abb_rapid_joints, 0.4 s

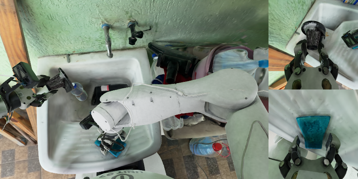R joints -8 -80 -24 -94 22 32 62, 181 32 258, -39 7 -92, 67 -67 -33, 93. L joints -47 -33 88 -115 18 -3 24, 393 234 396, 51 -64 -58, -83 -55 -12, 36. Camera 186 3 984, 29 -10 -95, -8 -99 8
T_ROB_R: MoveAbsJ [-7.7,-80.5,-23.5,-93.6,22.1,31.8,61.5], vmax, fine, tool0;
T_ROB_R: g_MoveTo 93.0;
T_ROB_L: MoveAbsJ [-47.1,-32.9,88.4,-114.8,17.8,-2.6,24.3], vmax, fine, tool0;
T_ROB_L: g_MoveTo 36.2;

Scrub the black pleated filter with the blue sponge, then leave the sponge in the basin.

T_ROB_R: MoveAbsJ [-7.4,-80.3,-23.5,-93.6,22.2,31.7,61.7], vmax, fine, tool0;
T_ROB_R: g_MoveTo 25.5;
T_ROB_L: g_MoveTo 0.0;
